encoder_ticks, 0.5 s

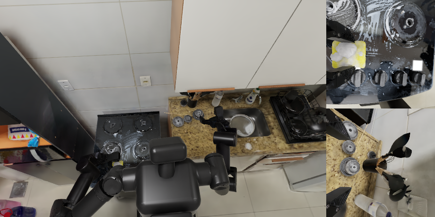R joints 1 -17 -17 -137 8 74 45, 482 -325 221, 78 23 -59, 28 -96 0, 103. L joints 50 50 23 -129 -17 14 -69, 199 327 55, 3 -34 -94, -100 -7 -1, 54. Camera -188 19 1421, 52 -3 -85, -7 -100 -1
2064,1860,1849,494,2135,2885,2557,103,2618,2614,2312,584,1859,2204,1264,54

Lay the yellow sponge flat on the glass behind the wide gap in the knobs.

2064,1860,1849,494,2135,2885,2557,103,2614,2620,2326,704,1878,2103,1285,14
